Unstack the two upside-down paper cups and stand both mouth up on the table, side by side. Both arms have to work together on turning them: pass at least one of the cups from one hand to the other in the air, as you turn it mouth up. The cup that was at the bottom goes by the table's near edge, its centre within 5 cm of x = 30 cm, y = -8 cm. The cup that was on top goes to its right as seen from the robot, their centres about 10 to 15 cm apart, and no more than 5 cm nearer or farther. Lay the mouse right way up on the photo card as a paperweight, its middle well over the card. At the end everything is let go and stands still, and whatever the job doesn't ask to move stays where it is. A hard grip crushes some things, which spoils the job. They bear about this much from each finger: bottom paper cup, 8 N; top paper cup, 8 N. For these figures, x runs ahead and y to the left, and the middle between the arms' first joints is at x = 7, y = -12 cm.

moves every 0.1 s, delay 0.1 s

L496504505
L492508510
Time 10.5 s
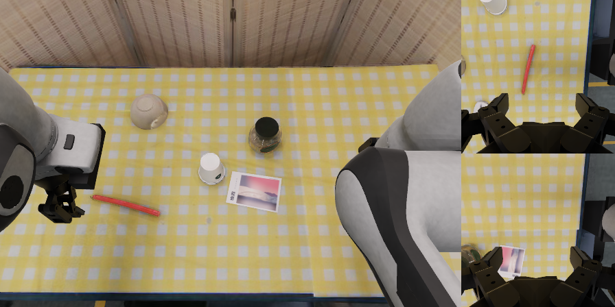C566 R560646288500600497501497400085e559557173 L435644291498600498499498400085e435557174

L484516520500501500500
L477524528
L474529530498503500500
L471534533497503501500
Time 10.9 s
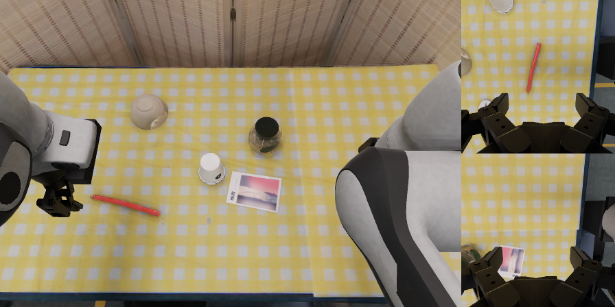C566 R560646288500600497501497400085e559557173 L432646295499600501499501400085e435556177

L469534536497503501500
L469533538497503501500
L468533540497504501500
L467533540497504501500
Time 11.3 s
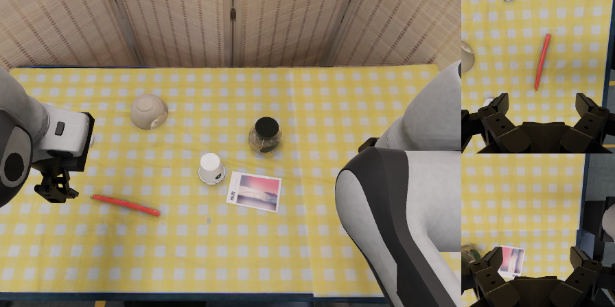C566 R560646288500600497501497400085e559557173 L425654303500600501498501400085e434552189

L467533540497504501500
L467533539497503501500
L467534539498503501500
L468534539498503501500
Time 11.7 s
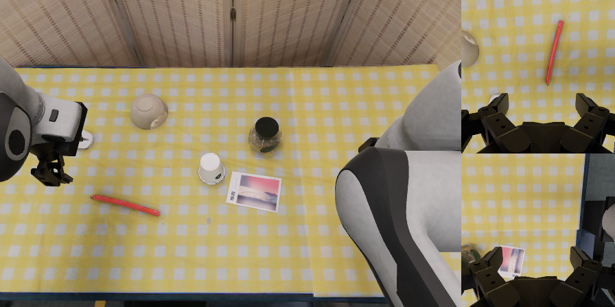C566 R560646288500600497501497400085e559557173 L416662314500600501495501400085e432550206

L468534539498504501500
L469535539498503501500
L470535539498503500500
L470535540498503499500
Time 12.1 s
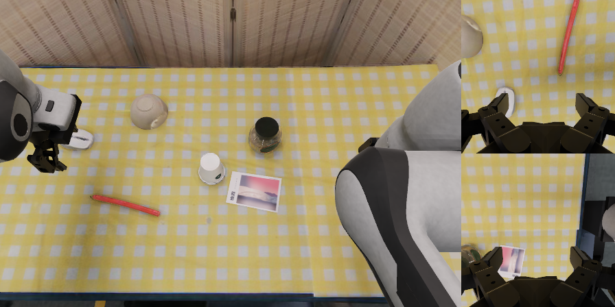C566 R560646288500600497501497400085e559557173 L408670323498600501493501400085e431551220

L471536541498503499500
L471535540499503499500
L471536541
L471537541499502498500
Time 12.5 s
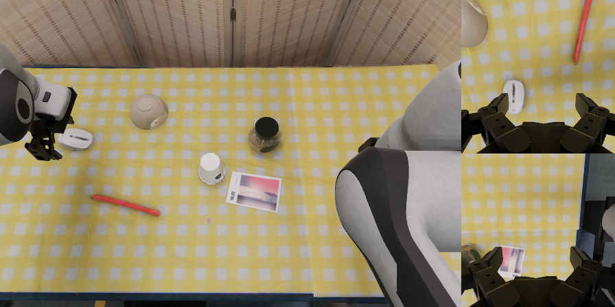C566 R560646288500600497501497400085e559557173 L401676332498600500490500400085e429554233

L471536540499502498500
L478529530
L480527528
L483524526500502499500
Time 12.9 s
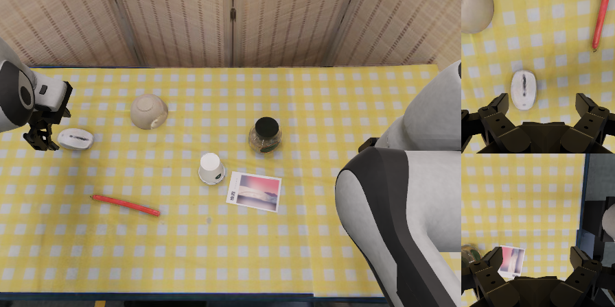C566 R560646288500600497501497400085e559557173 L393684341499600499489499401085e427560246

L485522525
L485521523
L487520520
L489518517500502498500
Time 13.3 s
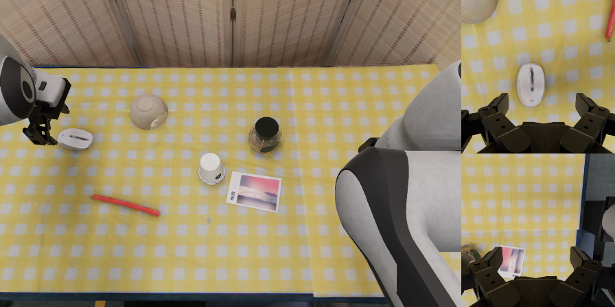C566 R560646288500600497501497400085e559557173 L389688346498600499488499401085e426563251

L491517515
L493515514
L494515513
L494515513
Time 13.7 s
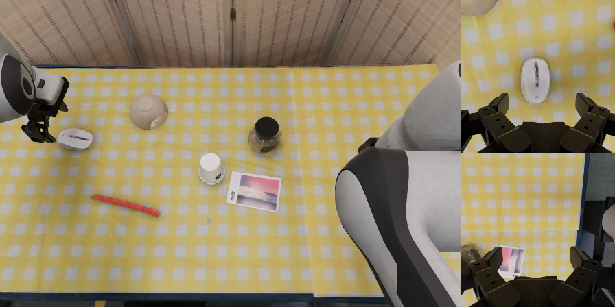C566 R560646288500600497501497400085e559557173 L387690348498600499487499401085e425565254

L494515513
L496514511
L497512509
L499511507
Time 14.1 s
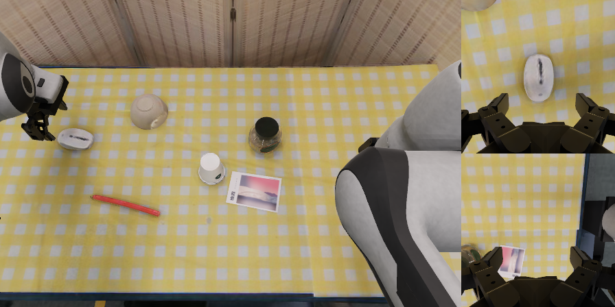C566 R560646288500600497501497400085e559557173 L385691350498600500487499401085e424567256

L500509506
L500509505
L500509505
L500509505
L500509505
L500509505
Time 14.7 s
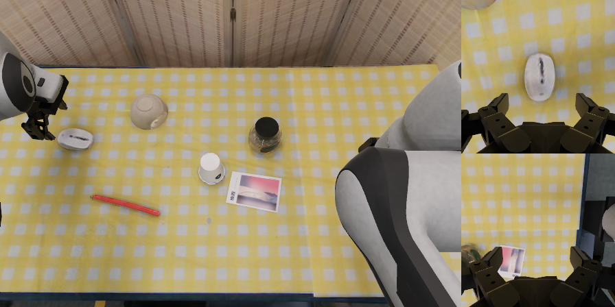C566 R560646288500600497501497400085e559557173 L385691351498600500487499401085e424567257

L500509504
L500507503
L500504502
hold
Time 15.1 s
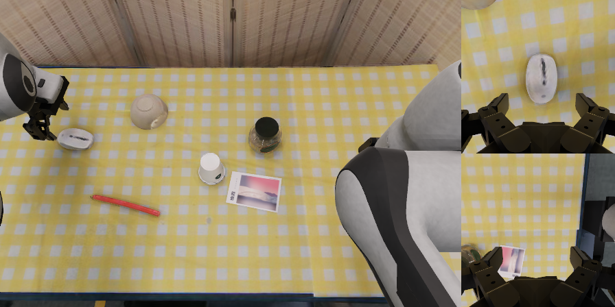C566 R560646288500600497501497400085e559557173 L385694352500600499487499401085e423568258

hold
L501498500
L501499499
L501499498
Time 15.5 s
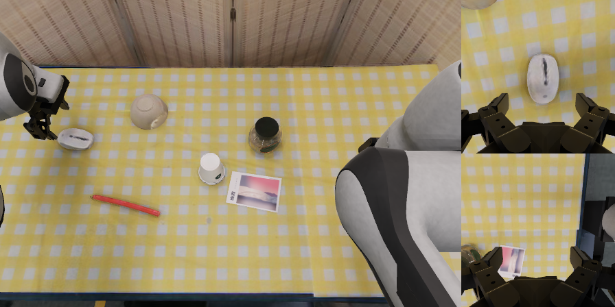C566 R560646288500600497501497400085e559557173 L385694352500600500486500401085e423569259

L501499498
L501499498
L501499498
L501499498
L501499498
L501499498
L501499498
L500499498
L501507497
L502515497
L502529497500501500500
L502539497
L501542498
L500540499
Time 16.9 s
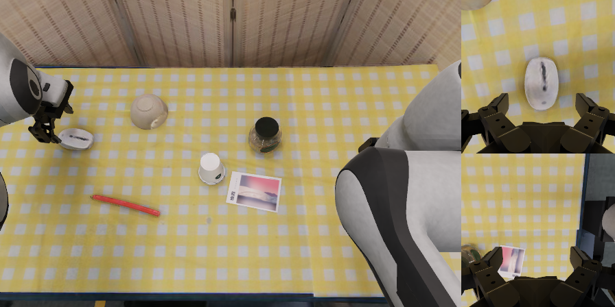C566 R560646288500600497501497400085e559557173 L386701351501600498486498401085e422571262

L499533500
L498526501
L498520502
L498515503
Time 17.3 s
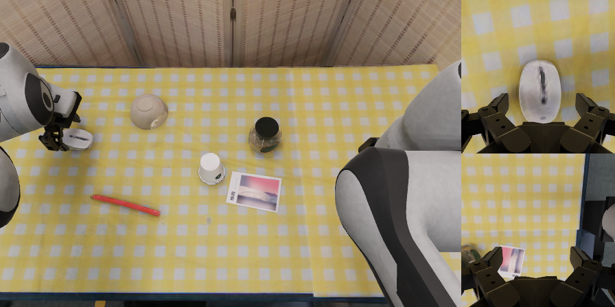C566 R560646288500600497501497400085e559557173 L387709350501600498486498401085e422575265

L498512503
L498512504
L498512504
L497514504
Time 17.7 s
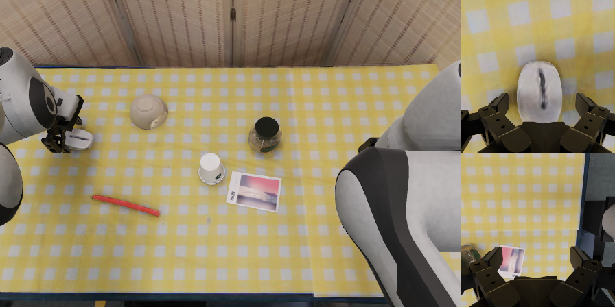C566 R560646288500600497501497400085e559557173 L387712350501600498486498401085e421576267

L497513504
L497510504
L497507505
L498505505
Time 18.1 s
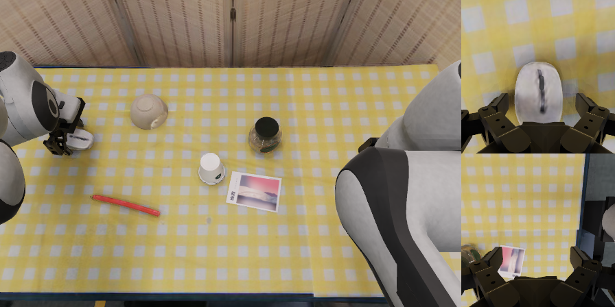C566 R560646288500600497501497400085e559557173 L387714350501600498486498401085e421577267

L498504506
L498504506
L497504505
L497504505
L497504505
L497504505
L497504505
L498504504
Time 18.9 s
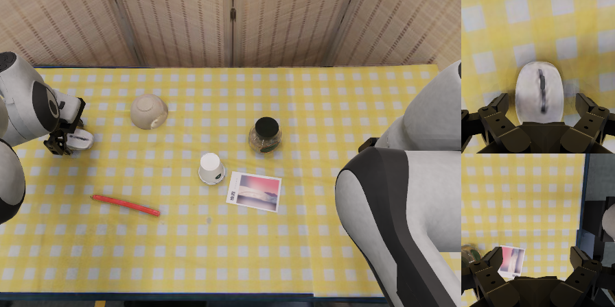C566 R560646288500600497501497400085e559557173 L386715350500600499486499401085e421578268

L499503503
L500502502
hold
hold
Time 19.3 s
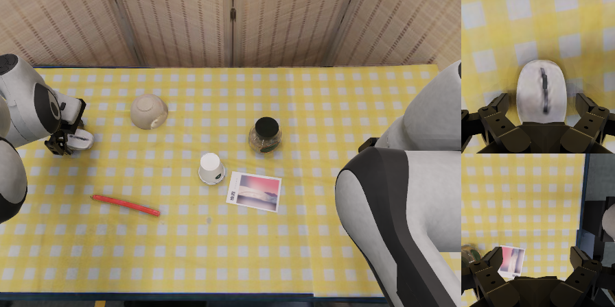C566 R560646288500600497501497400085e559557173 L386716351500600500486500401085e421578268

hold
hold
hold
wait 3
L500500499500500500460
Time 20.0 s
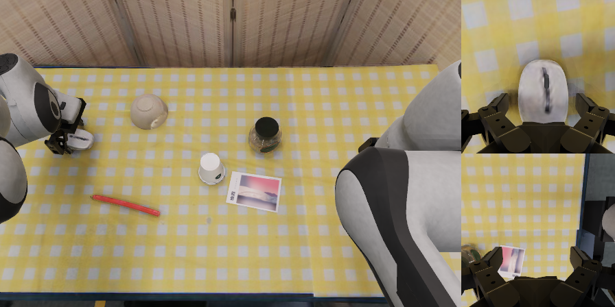C566 R560646288500600497501497400085e559557173 L386715351500600500485500401085e421578268

L500500499500500500460
L500500499500500500460
L500500499500500500460
L500500499500500500466
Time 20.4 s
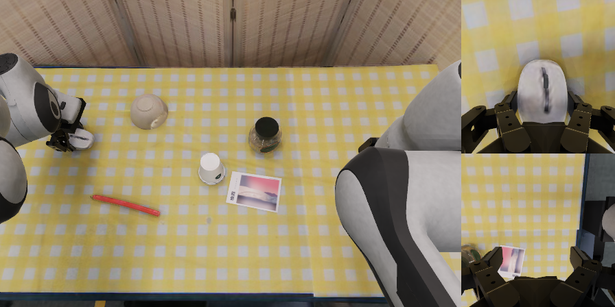C566 R560646288500600497501497400085e559557173 L386715351500600500486500401059e421578268

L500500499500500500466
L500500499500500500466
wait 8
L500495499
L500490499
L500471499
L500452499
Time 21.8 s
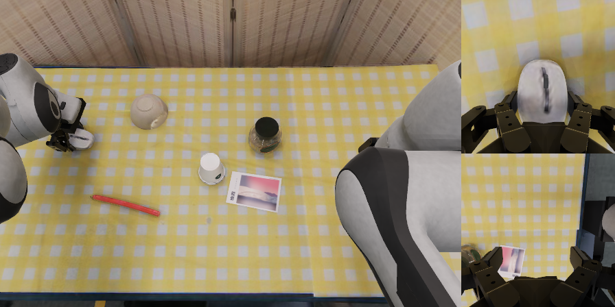C566 R560646288500600497501497400085e559557173 L386715351500600500486500401059e421578268

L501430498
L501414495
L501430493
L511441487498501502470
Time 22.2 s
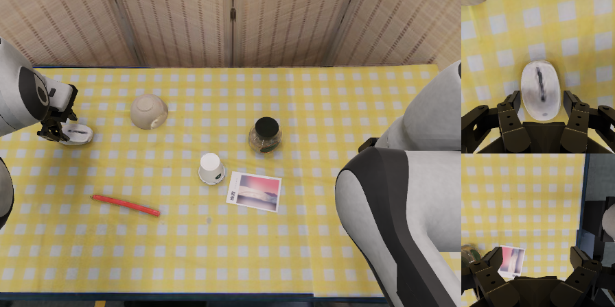C566 R560646288500600497501497400085e559557173 L386700354501600502486502401051e422572262

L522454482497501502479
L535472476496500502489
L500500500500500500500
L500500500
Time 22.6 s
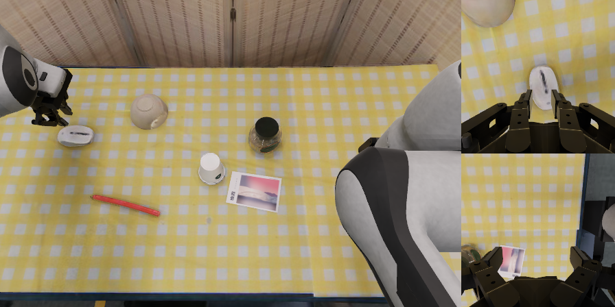C566 R560646288500600497501497400085e559557173 L393688354503600503483503401025e424566255

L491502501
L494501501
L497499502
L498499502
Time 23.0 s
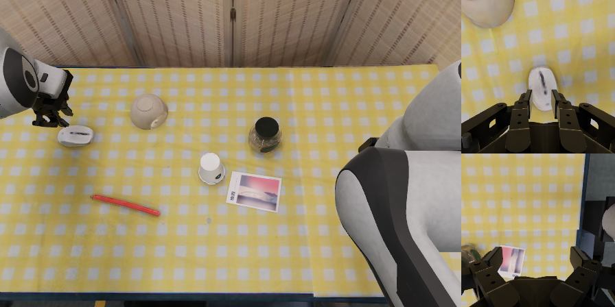C566 R560646288500600497501497400085e559557173 L391689353502600503484504401025e424566255

L498499502
L498499502500500500540
L498499502500500500540
L498499502500500500540
L498499502500500500540
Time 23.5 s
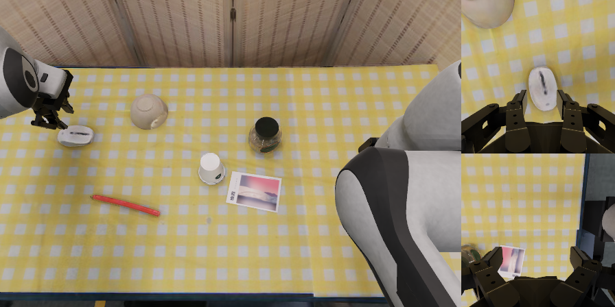C566 R560646288500600497501497400085e559557173 L391689353502600503484504401045e424566255

L498499502500500500534
L498499502500500500523
L498499502500500500511
L498499502
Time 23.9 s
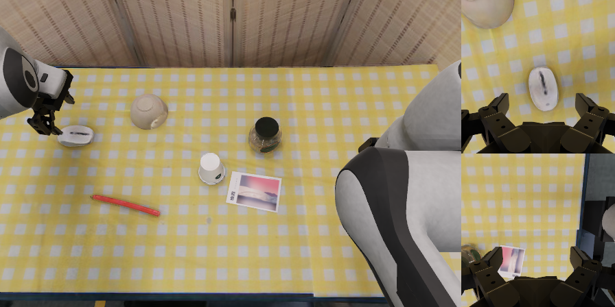C566 R560646288500600497501497400085e559557173 L391688353503600503484504401085e424566255

L498499502
L499500502
hold
hold
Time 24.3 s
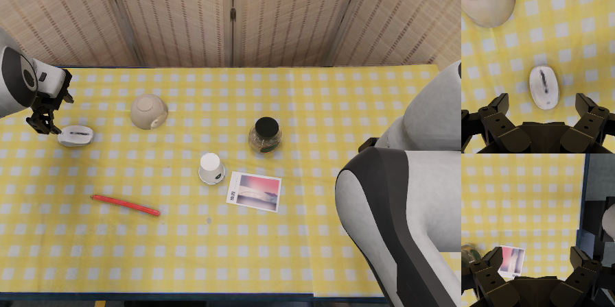C566 R560646288500600497501497400085e559557173 L391688354502600504484504401085e424566255

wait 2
L499505500499498500500
L497509500499496500500
L492522501498491501500
L486534502497486502500
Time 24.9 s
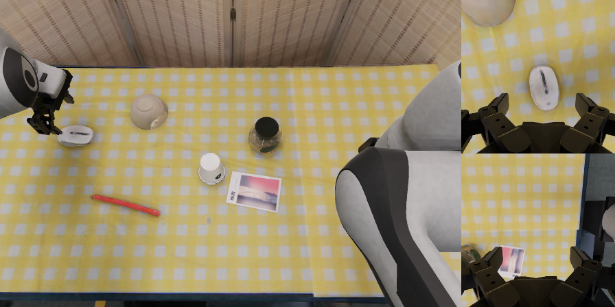C566 R560646288500600497501497400085e559557173 L390690354503600503485503401085e424567257

L486534503497486502500
L486539504498487503500
L489538505499488503500
L491534505499490502500
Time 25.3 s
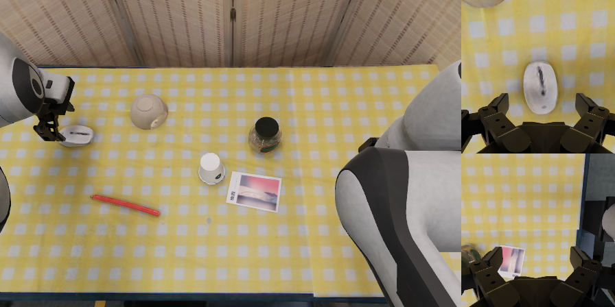C566 R560646288500600497501497400085e559557173 L387701353502600500497500400085e422572263

L494529504499492502500
L495523504500495502500
L496518504501496502500
L497513503501497502500
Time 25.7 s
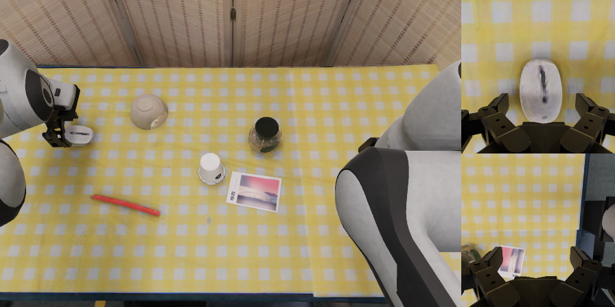C566 R560646288500600497501497400085e559557173 L386710354501600499500499400085e422577267

L498510502501497501500
L498507503501497501500
L499506503501497501500
L499507503501497501500
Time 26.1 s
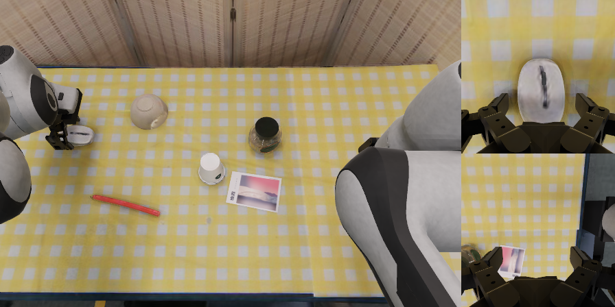C566 R560646288500600497501497400085e559557173 L385713354501600499501499400085e421579269

L499508503
L499507503
L499505503
L500502503
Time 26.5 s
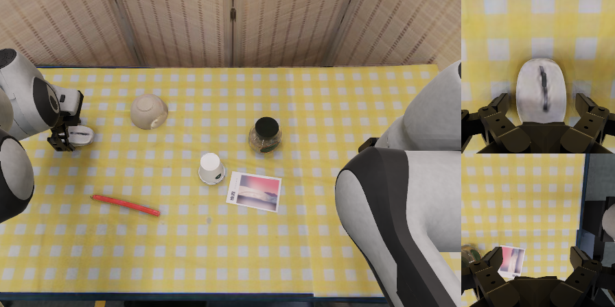C566 R560646288500600497501497400085e559557173 L385716353501600498501498400085e421580270

L500500504
L500499504
L500498503
L500499503
L500499503
L500499503
L500499503
L500499502
L501499502
L501499502
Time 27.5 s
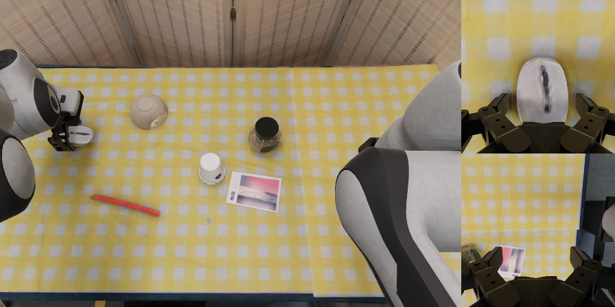C566 R560646288500600497501497400085e559557173 L385716354501600499502499400085e421581270

L501499502
L501499502
L501499502
L501499502
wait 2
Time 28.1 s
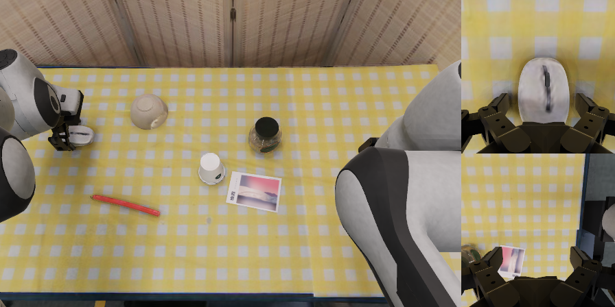C566 R560646288500600497501497400085e559557173 L385716354500600499503499400085e421581270

hold
hold
hold
hold
L499500499500501501460
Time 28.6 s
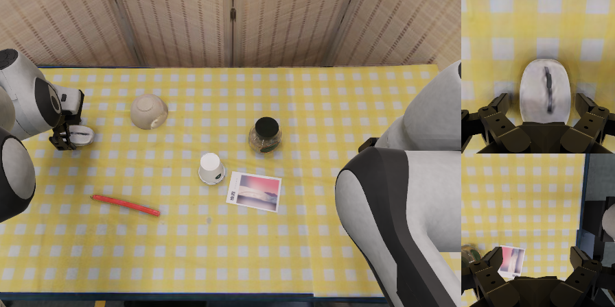C566 R560646288500600497501497400085e559557173 L385716355500600500504500400085e421581270

L499500499500501501460
L499500499500501501460
L500500498499501500460
L500501497499501500466
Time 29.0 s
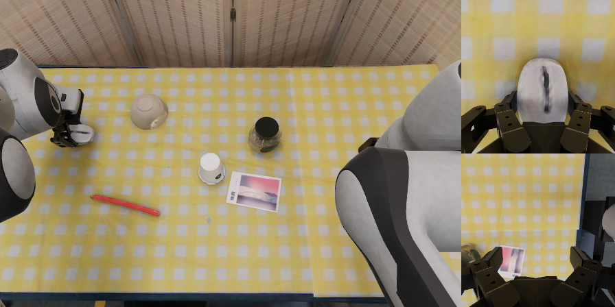C566 R560646288500600497501497400085e559557173 L385716355500600500504500400059e421580270

L500501497499501500466
L500501498499501500466
L500501498
L500501498
L500501498
L500501498
L500501498
L500501498
L500501498
L500501497
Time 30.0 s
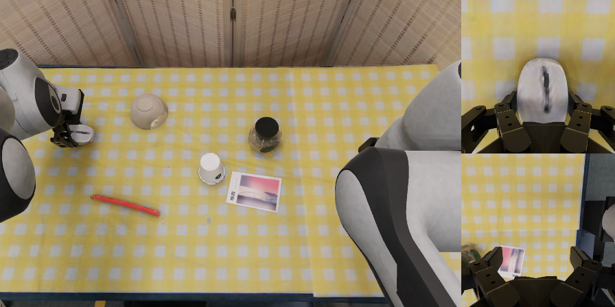C566 R560646288500600497501497400085e559557173 L385716355500600500503500400059e421580270

L500501497
L500501497
L500501497
L500501497
L500501497
L500501497
L500500497
L500500497
L500492498
L500484498
L500462498
L500440499
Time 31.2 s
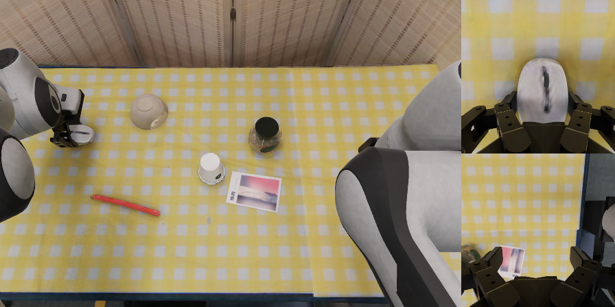C566 R560646288500600497501497400085e559557173 L385716354500600499503499400059e421580269

L502421500
L504409499
L504428498
L517445492
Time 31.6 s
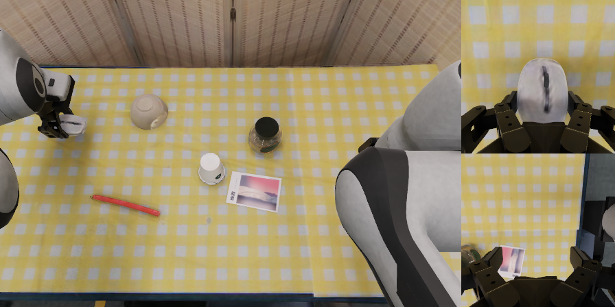C566 R560646288500600497501497400085e559557173 L385696355501600498501498400059e422573263

L529463487
L532477484501499501490
L541484481
L545487479501500501490
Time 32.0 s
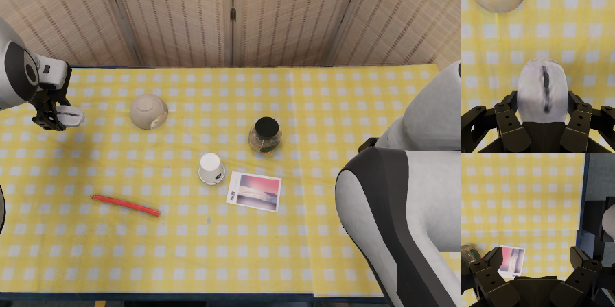C566 R560646288500600497501497400085e559557173 L392689354500600498501498400059e425567257

L549487478
L539487483
L540487483504500500490
L540488482504500500490
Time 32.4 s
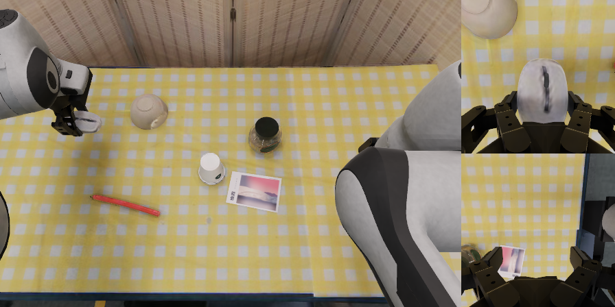C566 R560646288500600497501497400085e559557173 L403689350500600496499496400059e429564254

L545489481504500500490
L537489483504499500490
L539488483504499500490
L541488483504500500490
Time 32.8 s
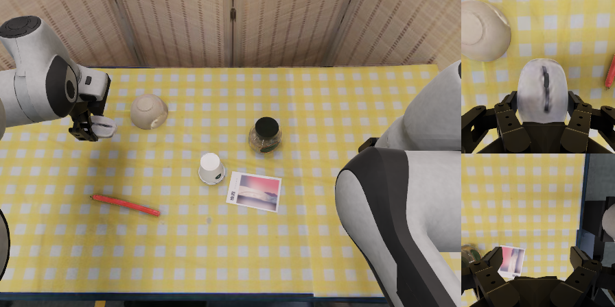C566 R560646288500600497501497400085e559557173 L415689346500600496498496400059e432562250

L545488481504500501490
L537488484504499500490
L539489483504499500490
L540489482504499500490
